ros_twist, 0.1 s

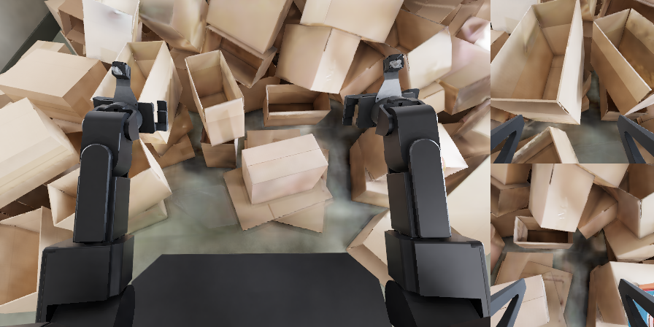R 611 -277 461, 84 -11 -52, -3 -99 16, 99. L 607 276 447, 83 10 -55, 3 -99 -13, 99. Base. Camera 217 24 841, 51 0 -86, -1 -100 0

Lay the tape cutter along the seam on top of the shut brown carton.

right_twist: {linear: {x: -0.014, y: -0.085, z: -0.008}, angular: {x: 0.14, y: 0.18, z: -0.18}}
right_gripper: {position: 0.099}
left_twist: {linear: {x: 0.000, y: 0.000, z: 0.000}, angular: {x: 0.00, y: 0.00, z: 0.00}}
left_gripper: {position: 0.099}
cmd_vel: {linear: {x: 0.003, y: 0.004}, angular: {z: 0.00}}
